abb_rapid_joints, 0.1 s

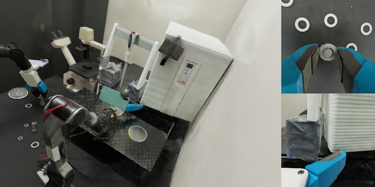R joints -1 88 -30 0 -55 137, 517 -300 214, 100 -5 -6, -5 -100 1, 157. L joints -17 78 -65 11 60 93, 324 194 76, 34 -3 -94, 32 -94 14, 31. Camera -242 -525 782, 82 19 -54, 38 -88 27
T_ROB_R: MoveAbsJ [-1.2,87.6,-29.9,-0.4,-55.0,137.1], vmax, fine, tool0;
T_ROB_R: g_MoveTo 156.6;
T_ROB_L: MoveAbsJ [-16.9,78.2,-65.2,10.5,59.9,92.6], vmax, fine, tool0;
T_ROB_L: g_MoveTo 31.4;

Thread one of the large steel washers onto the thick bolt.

T_ROB_L: MoveAbsJ [-16.8,79.1,-65.4,10.2,60.8,92.9], vmax, fine, tool0;
T_ROB_L: g_MoveTo 20.4;
